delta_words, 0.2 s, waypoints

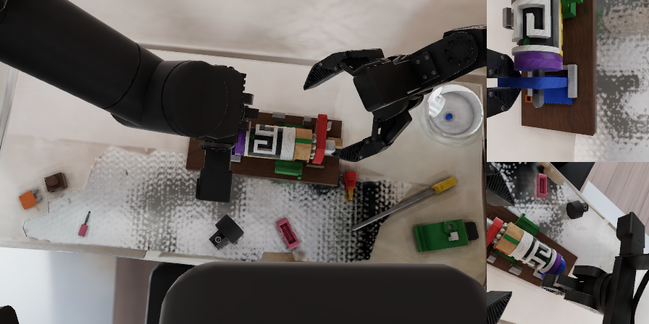R 107 695 212, -59 79 -13, -38 -14 91, 100. L -21 791 252, 3 96 28, -99 0 11, 12. Camera 855, 0 98 21, 100 0 0

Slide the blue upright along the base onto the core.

R right 0 tipaway 0 close 1 L right 7 down 1 tipaway 0 close 12
